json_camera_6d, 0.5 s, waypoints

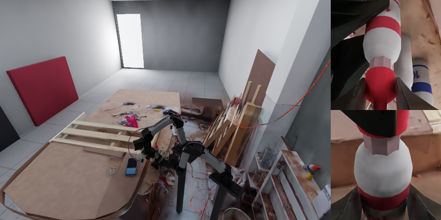R -106 443 1273, -95 -16 28, 32 -47 82, 37. L -108 373 1228, 3 86 50, -82 -26 50, 25. Camera 1064, 0 -86 -50
{"right": {"position": [-0.106, 0.443, 1.273], "rotation": [-0.002, -0.867, -0.499, 0.319, -0.474, 0.821], "gripper": 0.037}, "left": {"position": [-0.108, 0.373, 1.228], "rotation": [-0.564, 0.432, -0.704, -0.825, -0.259, 0.502], "gripper": 0.025}}

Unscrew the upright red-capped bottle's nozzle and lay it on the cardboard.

{"right": {"position": [-0.106, 0.443, 1.273], "rotation": [-0.003, -0.866, -0.501, 0.319, -0.475, 0.820], "gripper": 0.000}, "left": {"position": [-0.110, 0.368, 1.227], "rotation": [-0.566, 0.425, -0.707, -0.825, -0.278, 0.493], "gripper": 0.000}}
